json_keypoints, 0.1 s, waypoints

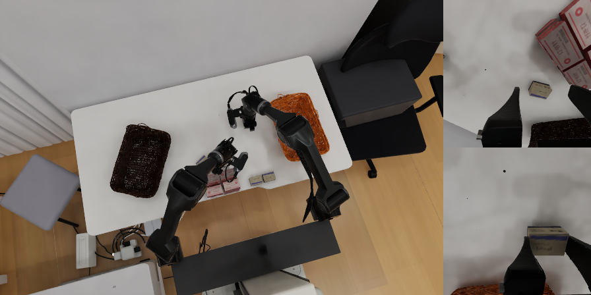R 446 -143 47, 1 0 -100, 100 -7 1, 51. L 284 26 108, 14 7 -99, -75 66 -6, 76. Camera -56 113 1428, 28 -8 -96, -26 -97 0
{"right": {"points": [444.9, -143.8, 167.2, 410.5, -141.1, 46.9, 481.5, -145.8, 47.5]}, "left": {"points": [268.0, 17.2, 226.8, 248.8, 57.5, 105.6, 320.1, -5.9, 110.9]}}

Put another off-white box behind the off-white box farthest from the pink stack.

{"right": {"points": [413.8, -144.9, 183.4, 399.9, -138.5, 63.4, 428.9, -147.5, 63.4]}, "left": {"points": [315.3, 88.1, 184.5, 312.1, 143.1, 67.6, 361.5, 60.5, 67.0]}}
